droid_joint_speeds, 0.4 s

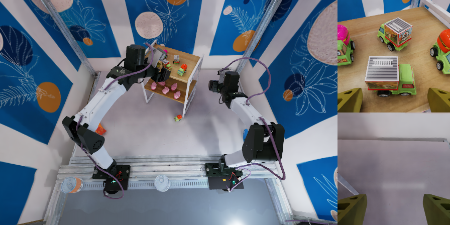R joints 0 85 61 -6 0 0, 456 -306 212, 86 1 -51, 1 -100 0, 57. L joints -30 100 108 -35 15 6, 421 9 365, 60 -66 -45, -73 -68 2, 65. Camera -110 -12 850, 50 0 -87, -2 -100 -1

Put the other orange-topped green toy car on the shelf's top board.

[0.00, 0.00, 0.00, 0.00, 0.00, 0.00, 0.39, 0.04, -0.75, -1.03, 0.44, 0.28, 0.15, 0.35]
